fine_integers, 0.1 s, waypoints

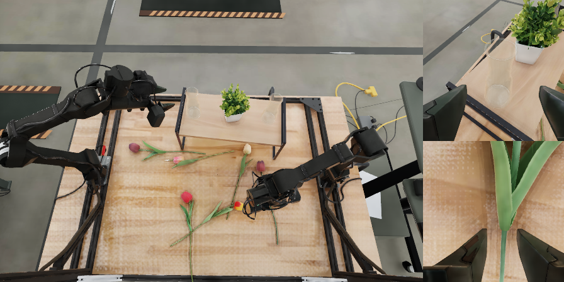R -116 -218 17, -13 -5 -99, 24 -97 1, 25. L 169 156 310, 41 -75 -51, -88 -48 0, 62. Camera -310 14 1014, 42 -1 -91, 1 -100 1
-11592,-21834,1722,30825,3766,-2092,2456,16857,15589,30980,20397,-11994,11525,6179

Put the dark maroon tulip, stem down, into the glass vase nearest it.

-11567,-21855,1730,30816,3751,-2090,2030,16865,15575,31015,20382,-11994,11513,6210
